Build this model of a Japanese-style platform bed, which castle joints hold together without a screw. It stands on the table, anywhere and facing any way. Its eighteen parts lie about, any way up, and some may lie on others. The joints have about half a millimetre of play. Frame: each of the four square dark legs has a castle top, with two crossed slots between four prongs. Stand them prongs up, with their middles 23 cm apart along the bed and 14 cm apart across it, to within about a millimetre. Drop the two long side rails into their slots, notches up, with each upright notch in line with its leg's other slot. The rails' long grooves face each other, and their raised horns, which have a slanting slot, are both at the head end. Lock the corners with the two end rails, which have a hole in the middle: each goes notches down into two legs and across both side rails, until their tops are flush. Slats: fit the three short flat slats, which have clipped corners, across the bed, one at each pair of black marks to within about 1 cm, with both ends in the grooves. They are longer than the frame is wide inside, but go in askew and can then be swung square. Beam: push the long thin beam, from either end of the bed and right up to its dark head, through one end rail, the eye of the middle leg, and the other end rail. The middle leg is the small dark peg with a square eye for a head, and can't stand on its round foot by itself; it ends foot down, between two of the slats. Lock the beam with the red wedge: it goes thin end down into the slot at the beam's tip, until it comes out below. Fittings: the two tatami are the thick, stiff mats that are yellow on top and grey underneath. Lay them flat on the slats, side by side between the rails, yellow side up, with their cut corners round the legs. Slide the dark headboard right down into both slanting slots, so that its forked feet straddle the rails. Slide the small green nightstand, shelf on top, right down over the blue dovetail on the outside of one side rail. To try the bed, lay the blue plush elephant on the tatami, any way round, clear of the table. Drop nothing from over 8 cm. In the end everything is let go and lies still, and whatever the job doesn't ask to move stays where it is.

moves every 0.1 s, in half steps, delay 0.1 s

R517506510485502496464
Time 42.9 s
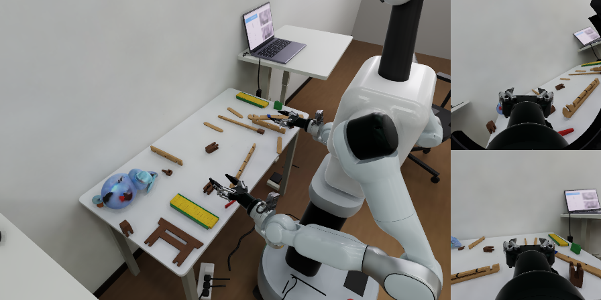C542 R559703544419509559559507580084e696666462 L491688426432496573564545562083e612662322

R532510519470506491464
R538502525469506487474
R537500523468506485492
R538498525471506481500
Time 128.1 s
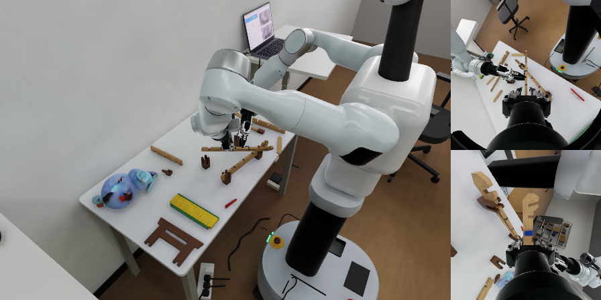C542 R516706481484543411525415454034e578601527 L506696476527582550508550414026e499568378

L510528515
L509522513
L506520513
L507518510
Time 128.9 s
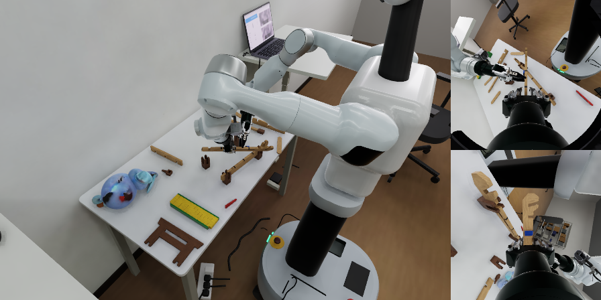C542 R516706481484543411525415454034e578601527 L508703480527582550508550414026e497573383

L507512507
L505506504
hold
L501502502501502502474
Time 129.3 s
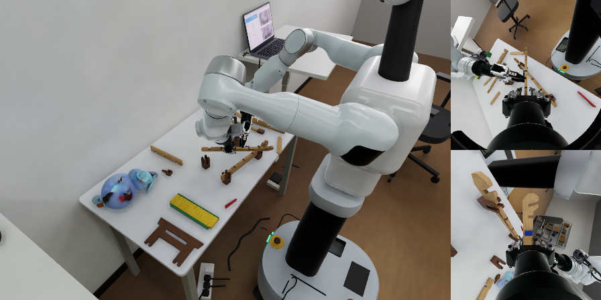C542 R516706481484543411525415454034e578601527 L508705481527582550508550414026e497574385

L501502502500502500474
L503502501500500500484
L500500500500500500490e498506494
L500500500500500500490
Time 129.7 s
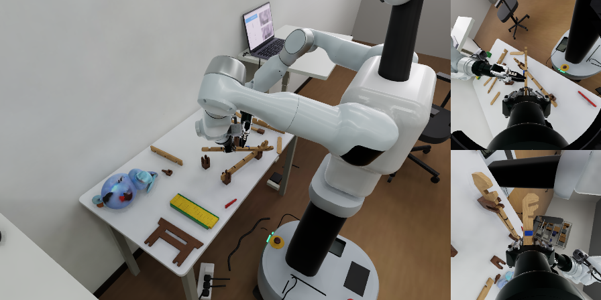C542 R516706481484543411525415454034e578601527 L508705481527582550507550414010e497575385

L502500499500500500490
hold
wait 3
R500500500500500500515
R500500500500500500515
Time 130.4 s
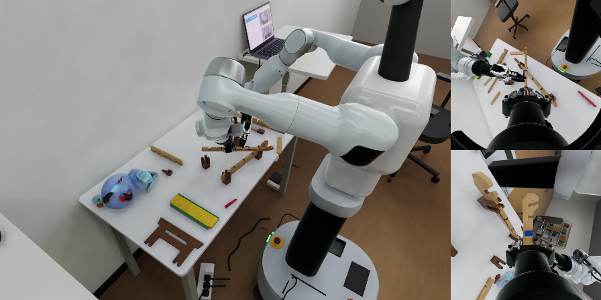C542 R516706481484543411525415454034e578601527 L508705481527582550508550414010e497575384

R500500500500500500513
hold
hold
hold
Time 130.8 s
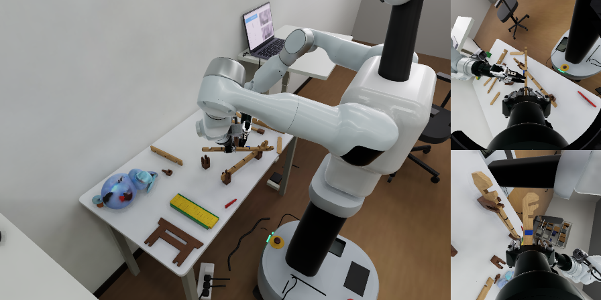C542 R516706481484543411525415454047e578601527 L509705481527582550507550414010e497575384

hold
R504494514
R505488525
R502492525
R502494525e529508526
R504492524e535510530
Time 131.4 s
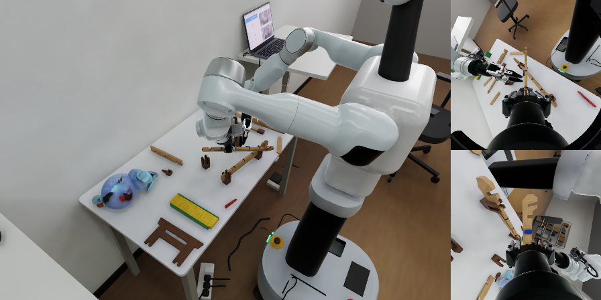C542 R517704483484543411525415454047e579600528 L509705481527582550507550414010e497575384

R496488527
R500492522
R503494515
R501494516e520508515
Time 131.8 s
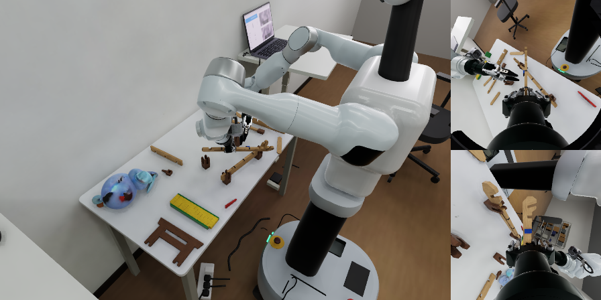C542 R518702487484543411525415454047e584602532 L509705481527582550507550414010e497575384

R502494518e524510518
R498494518
R501500512
R501500504
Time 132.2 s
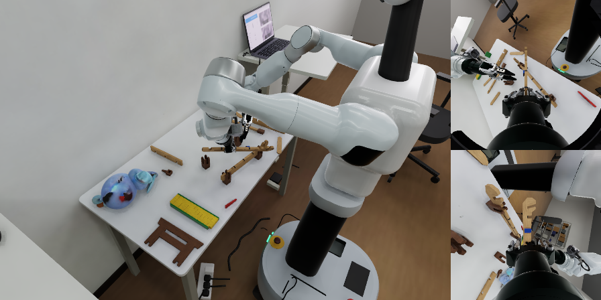C542 R518701490484543411525415454047e587602534 L509705481527582550507550414010e497575384

hold
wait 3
R515496526504502499500
R530490552509506499500
R525490548507506500500
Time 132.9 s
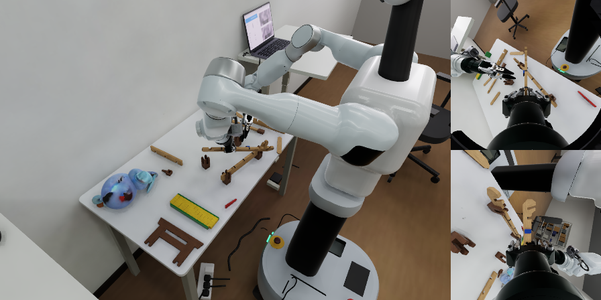C542 R520701492484544412525415453047e588601535 L509705481527582550507550414010e497575384

R533494545509508499500 L493500512496492493490
R546500546512510497500e565466536 L488500525491484489490
R554498555512512497500e579462539 L485500532491484489490
R548490554512516499500 L485502532491484489490
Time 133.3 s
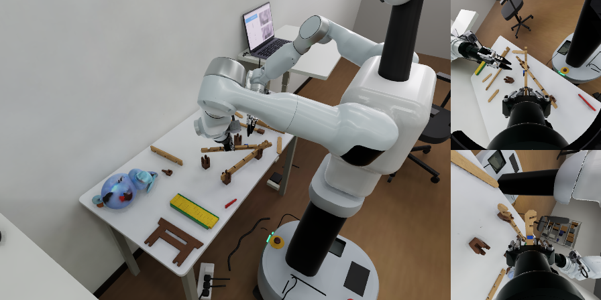C542 R528701502480552417520419445047e597594540 L507705484527583548517545412010e497576387

R553494554513514498500 L484506530488482489490
R553492554513514498500 L485504532489484491490
R552494556513514498500 L485504532491484489490
R554494555513514498500 L484508530491482489490
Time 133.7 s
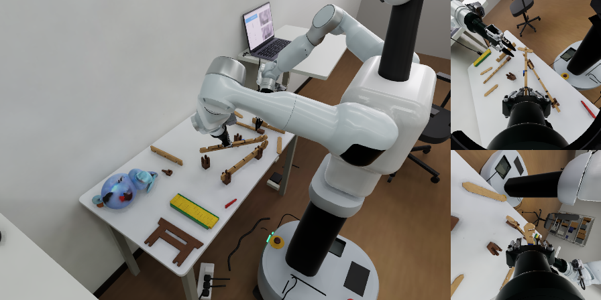C542 R538701512474560424514425436047e611587545 L504705489529585545531536412010e497579393

R553496554513512498500 L484510530489482491490
R552496552513512498500 L486510533488482489490e497536521
R553496554513514498500 L484510537487480487490e496544522
R542496541512512499500e567482506 L486508533492484488490
